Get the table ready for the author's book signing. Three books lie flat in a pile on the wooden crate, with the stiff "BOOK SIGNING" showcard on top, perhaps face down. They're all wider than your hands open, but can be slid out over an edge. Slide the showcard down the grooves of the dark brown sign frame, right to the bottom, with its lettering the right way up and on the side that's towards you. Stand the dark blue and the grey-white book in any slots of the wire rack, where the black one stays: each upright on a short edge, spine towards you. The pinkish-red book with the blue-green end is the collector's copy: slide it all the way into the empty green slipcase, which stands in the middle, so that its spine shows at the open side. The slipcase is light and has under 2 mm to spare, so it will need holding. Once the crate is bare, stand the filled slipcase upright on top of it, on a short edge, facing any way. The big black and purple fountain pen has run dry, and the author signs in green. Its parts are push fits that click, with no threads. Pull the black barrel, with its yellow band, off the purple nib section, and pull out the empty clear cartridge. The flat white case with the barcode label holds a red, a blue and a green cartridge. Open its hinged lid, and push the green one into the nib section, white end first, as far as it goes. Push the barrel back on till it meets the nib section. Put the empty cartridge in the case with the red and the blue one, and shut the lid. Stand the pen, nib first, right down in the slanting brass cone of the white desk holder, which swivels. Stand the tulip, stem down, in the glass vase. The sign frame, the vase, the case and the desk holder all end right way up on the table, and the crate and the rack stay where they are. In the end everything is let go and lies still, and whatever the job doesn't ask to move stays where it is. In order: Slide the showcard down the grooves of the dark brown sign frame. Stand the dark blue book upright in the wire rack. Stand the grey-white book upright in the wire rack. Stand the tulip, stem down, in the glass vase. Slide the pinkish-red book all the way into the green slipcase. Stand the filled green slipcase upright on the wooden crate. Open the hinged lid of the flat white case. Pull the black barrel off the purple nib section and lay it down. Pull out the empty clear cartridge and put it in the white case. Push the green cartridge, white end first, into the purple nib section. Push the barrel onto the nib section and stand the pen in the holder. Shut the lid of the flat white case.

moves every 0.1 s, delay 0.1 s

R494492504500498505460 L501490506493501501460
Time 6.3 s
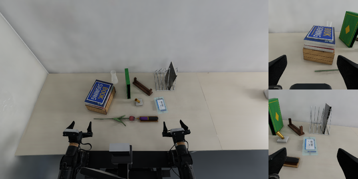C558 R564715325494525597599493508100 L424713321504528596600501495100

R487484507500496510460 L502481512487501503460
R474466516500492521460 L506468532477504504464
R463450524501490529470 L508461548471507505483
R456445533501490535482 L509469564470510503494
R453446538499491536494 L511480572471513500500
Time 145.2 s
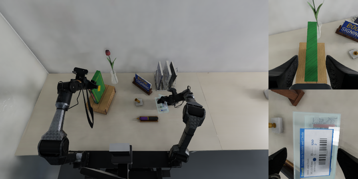C558 R560753375451586511587548512098 L437681375520574564596498472055

R504503504498499472500
R505502505499499473500
R506501505500500473500
R506497506502500473500
R506494507504501473500
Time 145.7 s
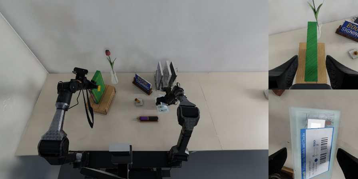C558 R561755374483598504598516514098 L437681375520574564596498472055

R507491508506501473500
R507489508507501473500
R506488508507500474500
R505488507507500474500
R505488506506500475500
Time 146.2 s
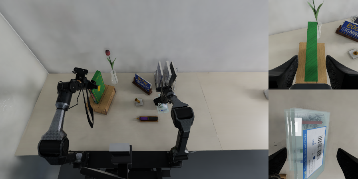C558 R563753375519598510597480515098 L437681375520574564596498472055

R505488505506501474500
R507487504505501477500
R509488504505501479500
R512485504503500486500
R516481505502500492500
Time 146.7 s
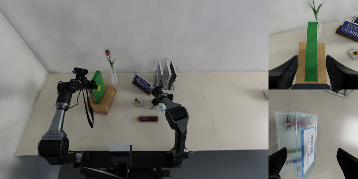C558 R566748376546588515587452513098 L437681375520574564596498472055

R517478505502500497500
R519475505
R521475505502499503500
R522477505502499506500
R524483505501499511500
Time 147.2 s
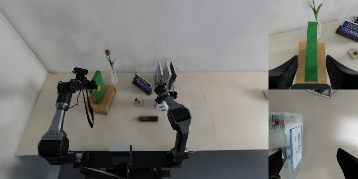C558 R573741377545588514587453513098 L437681375520574564596498472055

R525488506501499514500
R525494508501499516500
R525498509502498516500
R524501510502498516500
R524504511502498516500
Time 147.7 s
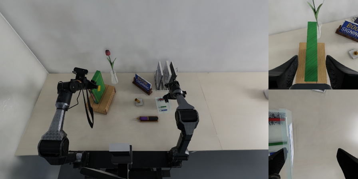C558 R584739377526596509595473514098 L437681375520574564596498472055

R523508511502498515500
R523513509501499515500
R515511507501499510500
R513511506501499509500
R512511505500499508500
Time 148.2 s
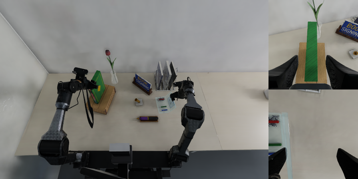C558 R592743379507599509599492514098 L437681375520574564596498472055

R510509505500499506500
R503499503500500504500
R497491502
R495487501
R494485501
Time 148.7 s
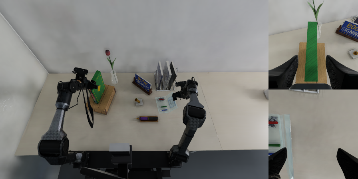C558 R594743380500600508599499515098 L437681375520574564596498472055

R495488502
R496490503
R497493504
R498495504
R498495504
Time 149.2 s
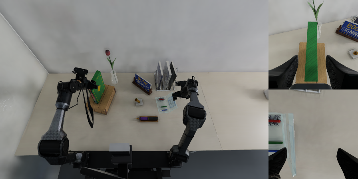C558 R593741379500600507599499515098 L437681375520574564596498472055

R498495503
R499496503
R500497502
hold
hold
hold
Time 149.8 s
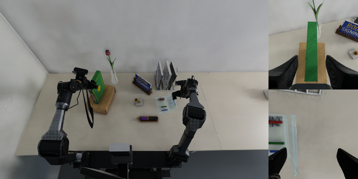C558 R592740380500600508599499514098 L437681375520574564596498472055

R492499497500506502460 L509495497502500498493
R485498493499512503460 L517491494504500496493
R469497483497524506460 L535486490509499492495
R457497475495534508480 L549485486512499489500
R449496468494541509493 L558498489513500486500
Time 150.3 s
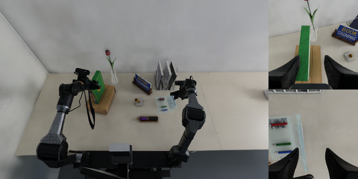C558 R585738376498600507600502493046 L446677372525567570596494471048

R448496464493544509500 L560512494513501486500
R450499461492545509500 L562524493512504486500
R452501460491546509500 L564528489511507486500
R453509464490545511500 L563526488511511485500
R452516468490544513500 L561523489511513485500
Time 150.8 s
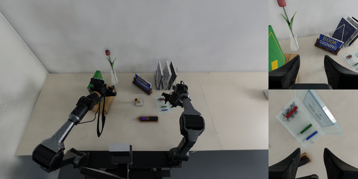C558 R565736360490600500576508436046 L471686368540549577592483464048

R454522471491543514500 L558527503510515486500
R455525473491543514500 L557535515508516487500
R459524474490543513500 L558545511502522486500
R463523475488543512500 L560551499498527487500
R473518480490535510500 L553555483490529487500
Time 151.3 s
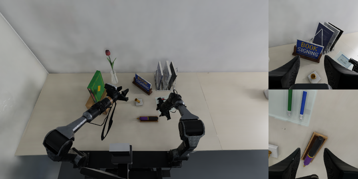C558 R548745347472596497526505403046 L494699371565532569576474440048

R480514485492527507500 L546556473486529487500
R489508492496515504500 L534547471485524490500
R495505496498508502500 L523537473486519493500
R499504497499503501500 L511522483491511496500
R500503497 L504513491494505498500
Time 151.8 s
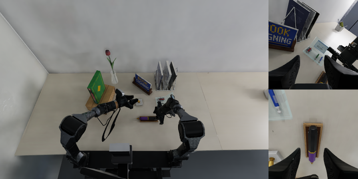C558 R543748344467594499503500400046 L507714362587530540550455426048

R500503497 L501508497497502499500
R500503497 L500507499
R501503498 L500507500
R501502499 L499507500
L499506500
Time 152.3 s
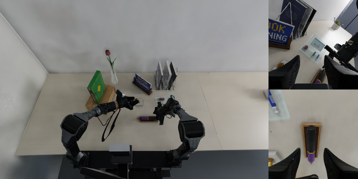C558 R543748343466594498502499400046 L508715361588529538548453426048

L500504500
L500502499
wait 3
R500503500
R500506500
R500511500
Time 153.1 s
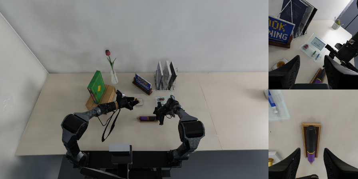C558 R543748343466594499502499400046 L508716361588530538548453426048

R500516501
R500518501
R500518501
R500514501
R500512500
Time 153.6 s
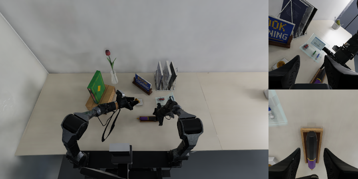C558 R543754344466594499501499400046 L508716361588530538548453426048

R500510500
R500511499500499499500
R500510500
R500510500
R499510500
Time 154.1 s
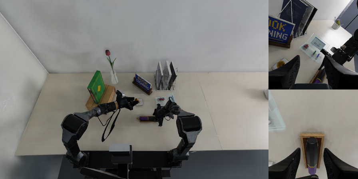C558 R544758344467594499501500400046 L508716361587530538548453426048

R499507499
R499505499
R499503498
R499502498
R499502498
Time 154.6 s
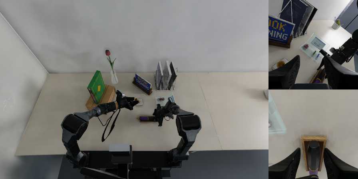C558 R544759345467594500500500400046 L508716361588530538548453426048

R499502498
R499502499
hold
hold
hold
hold
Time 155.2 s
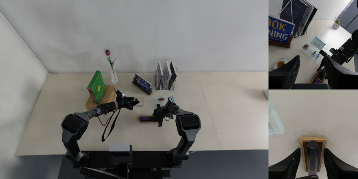C558 R543760344467594499501500400046 L508716361588530538548453426048

R500500500500500500460
R500500500500500500460
R500500500500500500469
R500500500500500500478
R500500500500500500478
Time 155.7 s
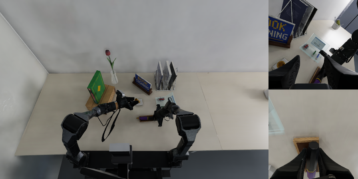C558 R543760344467594499501500400022 L508716361588530538548453426048

R500500500500500500478
R500495500
R501490501
R501481500
R500471501
R500470501
R500473501
R500482500
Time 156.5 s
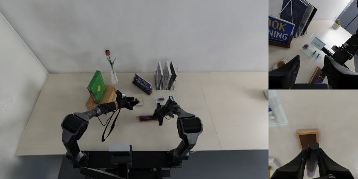C558 R543753344467594499502499400022 L508716361588530538548453426048

R501488500
R501492501
R501492501
R501492501
R501492501
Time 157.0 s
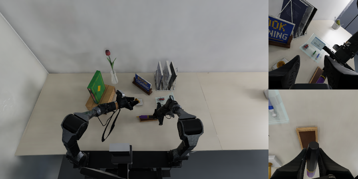C558 R543751344467594498502499400022 L508716361588530538548453426048

R501494502
R501497501
hold
hold
hold
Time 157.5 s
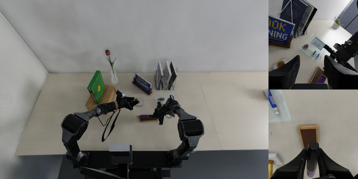C558 R543750344467594499502500400022 L508716361588530538548453426048

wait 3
R497496506504496501490
R495492512509491501490
R490484525519481502490
R486477536528474503490
R484470544534469502490
R483466547537468500490
R483462546538468498490
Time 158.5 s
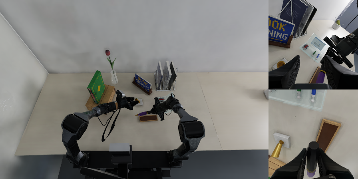C558 R539741357461590517535531412022 L508716361588530538548453426048

R482460545538468497490
R479456544538467498490
R477453543537467499490
R477450541538468499490
R478451538537469499490
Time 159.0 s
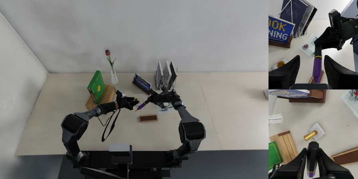C558 R531724373449578538564563456022 L508716361588530538548453426048

R483462530530475499490
R487472522523481499490
R492486513513490499490
R495495508506496500490
R498500505
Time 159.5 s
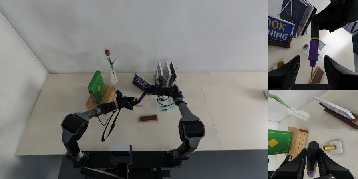C558 R525710382438563546571570500022 L508716361588530538548453426048

R498502504
R498502504
R498501504
R499501503
R499500502
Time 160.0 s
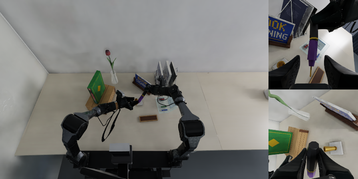C558 R524710383437563546571571500022 L508716361588530538548453426048

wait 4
L502501500
L505501500
L510503503500501501500
L514505505
L517507508500502501500
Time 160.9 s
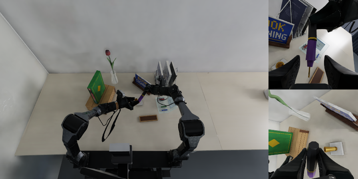C558 R524710383437563546571571500022 L510716361588529537547453425048

L517509508
L513508507
L511507505500501502500
L510507505
L510507505
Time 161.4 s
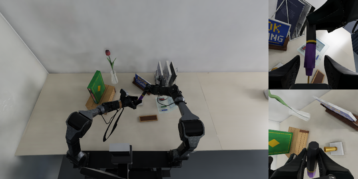C558 R524710383437563546571571500022 L514717364589529536546454424048

L510507505500501502500
L508506504
L507506504
L508507504
L506506503
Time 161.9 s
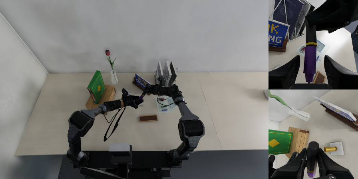C558 R524710383437563546571571500022 L517718365589530535545454423048

L504505502
L502504502
L502504502
L502504502
L502504502
L502503501
L501502501
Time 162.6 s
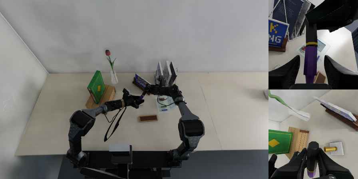C558 R524710383437563546571571500022 L518720365589531535546455423048

hold
hold
L500500500501500500460
L500500500501500500460
L500500500501500500466
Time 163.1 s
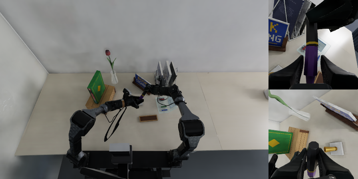C558 R524710383437563546571571500022 L518720365589531535546455424028

L500500500500500500478
L500500500500500500478
L500499500500500500478
hold
R501500501
R502498502
R503498503
R504497504
R505496504
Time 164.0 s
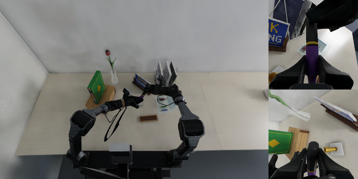C558 R524710383437563546571571501022 L518720366588531535546455424022

R507495506
R508494507
R511491510
R514488512
R517486515 L500502499
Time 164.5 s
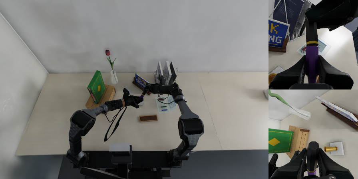C558 R525709385436563544571571501022 L518719366588531535546455423022

R517486515
R514491511
R513495508
R510498505
R510499504
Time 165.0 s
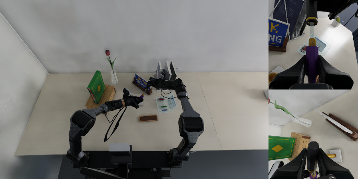C558 R530703391437561547570571501022 L518720366588531535546455424022

R509500504
R509499504
R509499504
R508499504
R508499504
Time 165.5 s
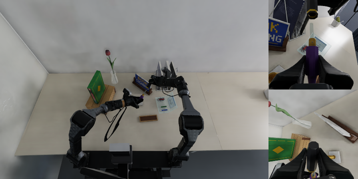C558 R532701394437561547570571501022 L518720366588531535546455424022

R507501502
R506503500
R505504499
R504504498
R504503498
R504503499
R503503499
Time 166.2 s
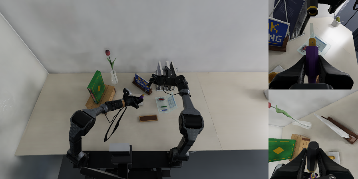C558 R533701395437562547570571500022 L518720366588531535546455424022

R502502499
hold
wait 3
R503509495495503499490
R506517491490507499490
R513533480481517498490
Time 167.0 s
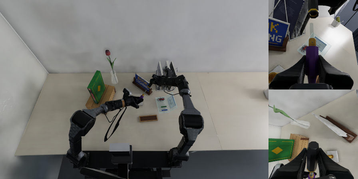C558 R535704393438565545571570495022 L518720366588531535546455424022

R518544471475524498490
R519548465472529498490
R517549462472530497490
R504548460471529500490
R493547460470528503490
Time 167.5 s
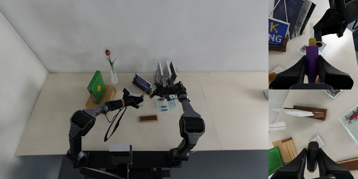C558 R543725378456584532561554443022 L518720365588531535546455424022

R484546457470527505490
R481546455469527505490
R482546451468527502490
R483546448467528500490
R488543453472524498490
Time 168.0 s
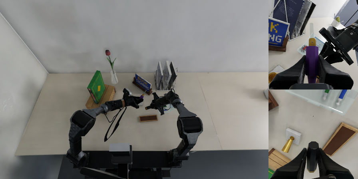C558 R537744357460591507530521407022 L518720365588531535546455424022

R491539458476521497490
R495531474486513497490
R497526487493507498490
R498519496498503499490
R498514499
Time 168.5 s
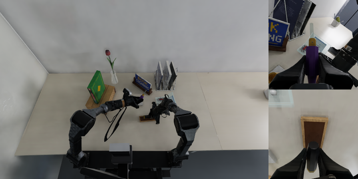C558 R536756346464593495512499401022 L518720365588531535546455424022

R498508499
R498505498
R498504498
R498504498
R498504498
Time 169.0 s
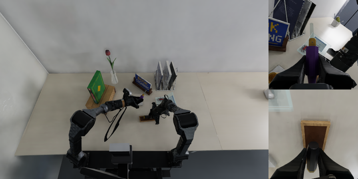C558 R536758347464593496511500401022 L518720365588531535546455424022

R498503498
R499501499
R499500499
R499501500
R500501500
R500503500
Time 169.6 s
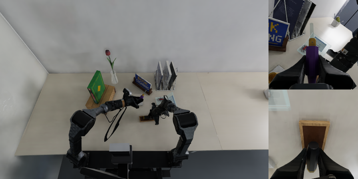C558 R535758346464593495512500401022 L518720365588531535546455424022

R500504500
R500504500
R500503500
hold
hold
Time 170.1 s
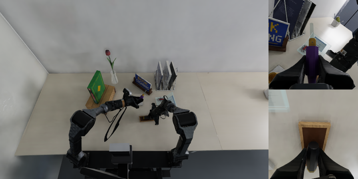C558 R535759346464593496512500401022 L518720365588531535546455424022

hold
hold
R500501500500500500521
R500501499500500500521
R500501499499500500517
R501500498
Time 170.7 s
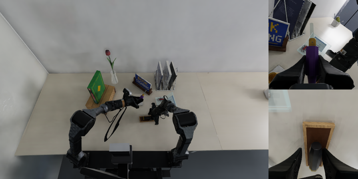C558 R535759347463593497511501401041 L518720365588531535546455424022

R501500497
R500500497
R500500498
R500496498
R501492499
R501483500
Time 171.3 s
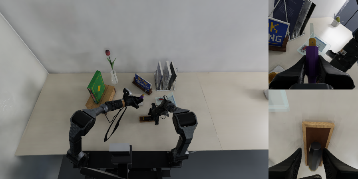C558 R535760345463593494512498401041 L518720365588531535546455424022

R501474503
R500472506503501500500
R500474507504501500500
R500482507504501500500
R500487507504500500500
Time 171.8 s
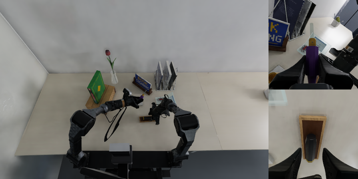C558 R535754344464593492512496401041 L518720365588531535546455424022

R500490507504500500500
R499491508504501501500
R499491508504501501500
R499491508504501501500
R500492506
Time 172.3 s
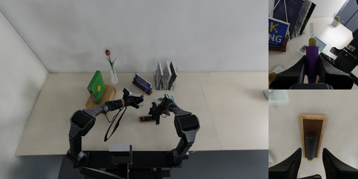C558 R535752345464593494512498401041 L518720365588531535546455424022

R500495504
R500498503
hold
hold
hold
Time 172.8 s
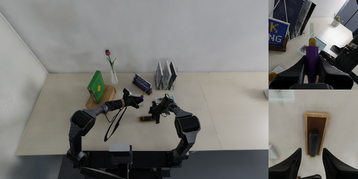C558 R535751346464593495512500401041 L518720365588531535546455424022

hold
R503499500503494497484
R505498500507487495484
R509496502514475490492
R512494503521464485500
R512492505524457482500
